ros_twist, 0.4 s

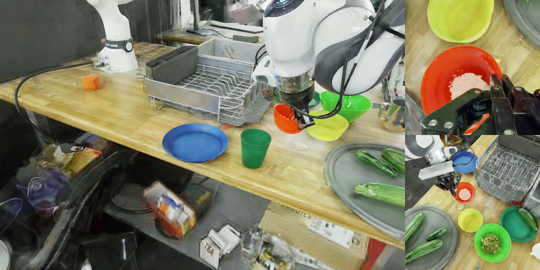R 590 19 90, 12 -49 -86, -91 30 -29, 7. Camera 190 516 440, 74 -38 -55, -45 -89 1

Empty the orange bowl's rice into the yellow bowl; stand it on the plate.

twist: {linear: {x: 0.019, y: -0.005, z: 0.088}, angular: {x: 0.47, y: 0.00, z: -0.56}}
gripper: {position: 0.000}
